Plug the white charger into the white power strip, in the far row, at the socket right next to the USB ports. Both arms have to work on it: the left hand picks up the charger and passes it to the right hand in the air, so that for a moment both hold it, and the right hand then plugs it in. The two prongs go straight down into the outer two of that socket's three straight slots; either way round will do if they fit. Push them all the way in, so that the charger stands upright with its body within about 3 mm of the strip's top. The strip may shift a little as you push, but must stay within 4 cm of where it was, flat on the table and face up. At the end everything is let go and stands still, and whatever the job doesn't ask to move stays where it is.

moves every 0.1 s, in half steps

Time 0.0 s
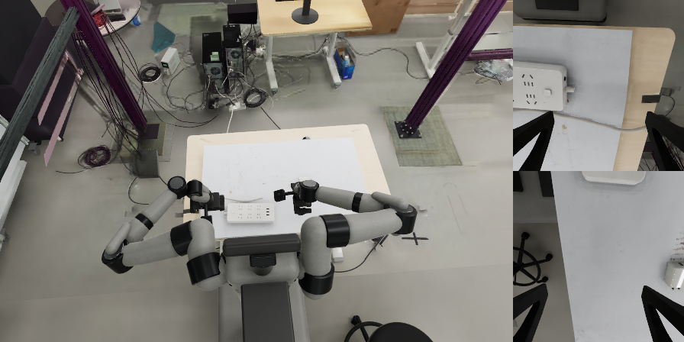C559 R544789382501600499495501600089e601702333 L450790375499600498401498490089e396725312

R520498505505490490479 L527502512496488496485
R541498509507482482479 L554504524495478492485
R563496514510474473490 L592502539491466485492
R581494522515468465500 L609500548489458483500e540554555
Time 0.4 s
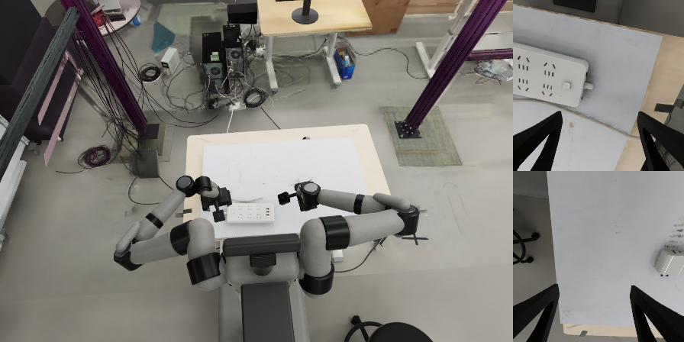C559 R550789384511599505482497598067e601698331 L459791379502600494403501475073e400735316

R581494520515464465500e492454477 L619500552491456481500e546544561
R577492521515466465500e490458477 L612496562495458484500
R572488531519464463500 L614498560493456481500
R564488531518464465500 L617506550489458481500e562538559
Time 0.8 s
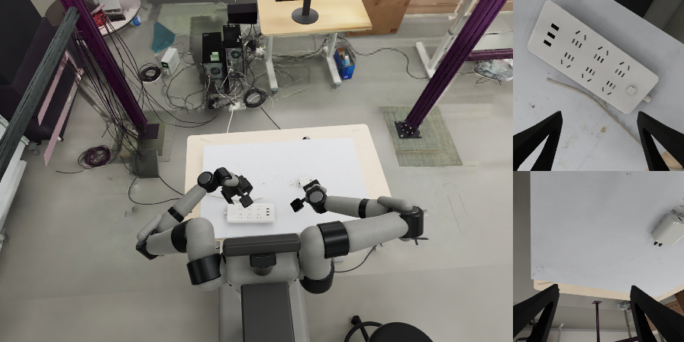C559 R566788388533592523456494590067e600691326 L482792390517598491417510445073e411746327

R565496519513466465500 L617508548489458483500e562522561
R563498518515464465500 L612500560493456485500
R561496522517464463500 L616496562493456481500
R557498520515466465500 L621506553489458481500e580518554
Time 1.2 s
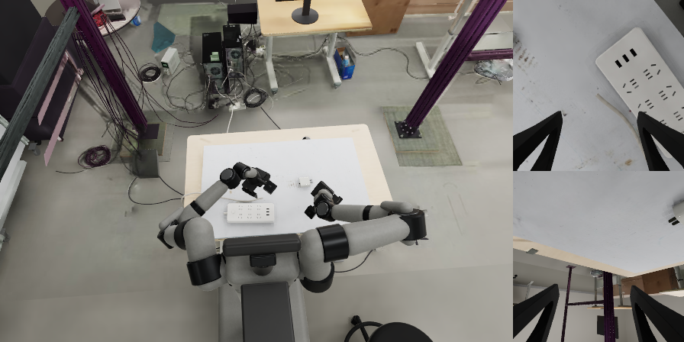C559 R579788392547578542433499575067e600688324 L504794400530595491439512421073e425752338

R551498522515464465500 L621510551489456481500e583508552
R544498523515462465500 L617504552491456483500
R541504519515464465500 L618502554491458481500
R539504519515464465500 L621510549491458481500
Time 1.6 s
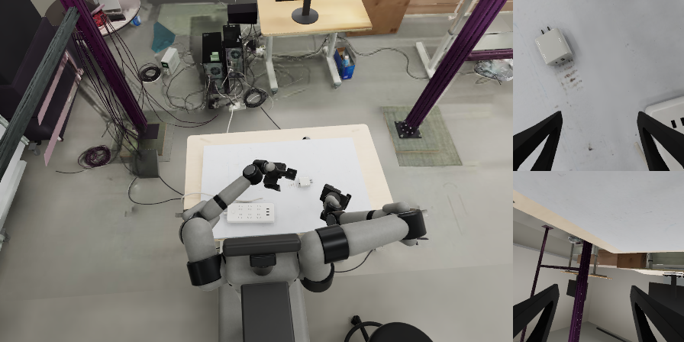C559 R589787397551559562418512556067e599689324 L527796411543590495468511406073e443755347

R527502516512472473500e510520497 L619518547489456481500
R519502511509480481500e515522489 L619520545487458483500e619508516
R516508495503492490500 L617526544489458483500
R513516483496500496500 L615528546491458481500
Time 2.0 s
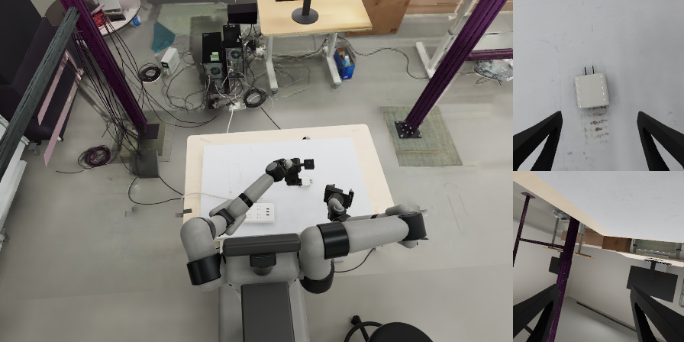C559 R592787401547546575412520543067e600692323 L552803422554584506503505400073e469757350

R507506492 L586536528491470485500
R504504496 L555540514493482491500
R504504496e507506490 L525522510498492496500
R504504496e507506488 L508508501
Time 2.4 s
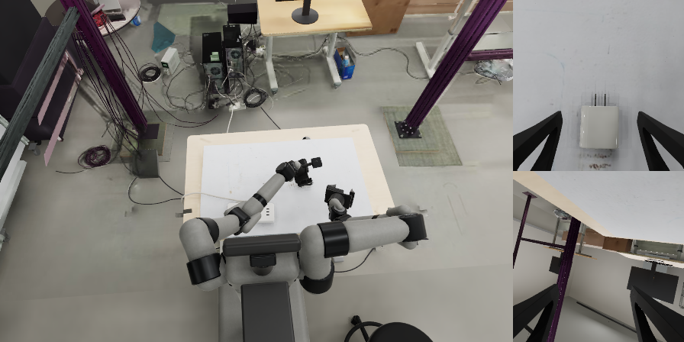C559 R593787401548546575412521543067e601692323 L561809425557582509515500401073e482755351

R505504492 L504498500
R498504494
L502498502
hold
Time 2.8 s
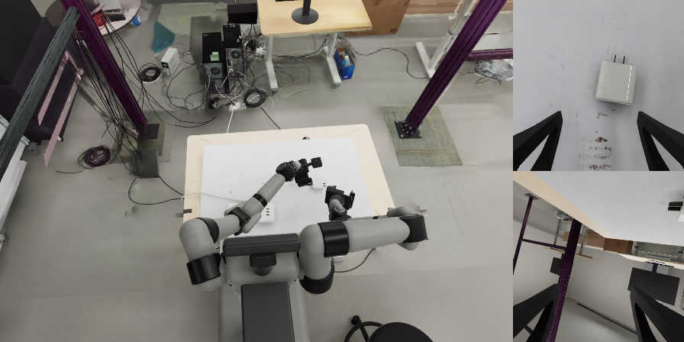C559 R593788399548547574412521543067e601693322 L562809425557582509515500401073e482755350

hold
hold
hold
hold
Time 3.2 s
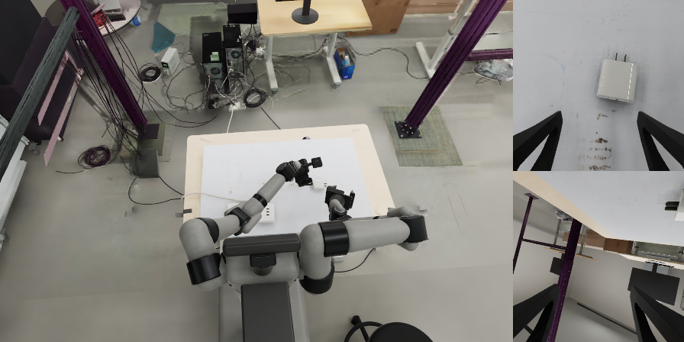C559 R594787399548547574412521543067e602693322 L562809425557581509515500401073e482755350

hold
R511496493 L511496493502500496500
R521494483 L523494486507502490500
R527492480 L536504478507504488500
R528494478 L540520475507504488500
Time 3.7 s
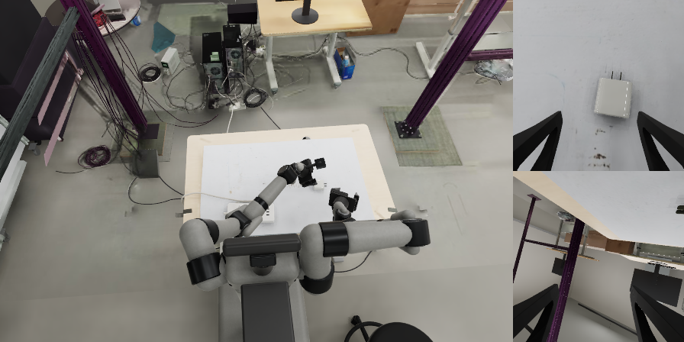C559 R597787397549547574413522544067e602691319 L567806424562577513514506401073e482758348

R519492485 L544534477503502490500
R515492489 L546542479501502492500
R504496494 L541542491
Re507504486 L536544501
